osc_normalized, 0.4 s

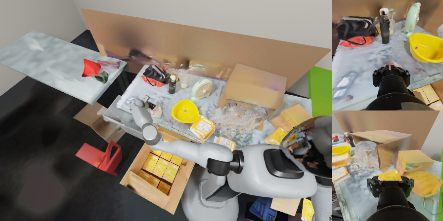R 296 -466 173, 74 30 -60, 37 -93 -1, 102. L 546 610 93, 53 -35 -77, -59 -81 -4, 10. Camera -168 447 1224, 51 4 -86, 9 -100 0

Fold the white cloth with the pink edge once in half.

[0.000, 0.000, 0.000, 0.000, 0.000, 0.000, -1.00, 0.021, 0.009, -0.016, 0.006, -0.002, 0.001, 0.91]
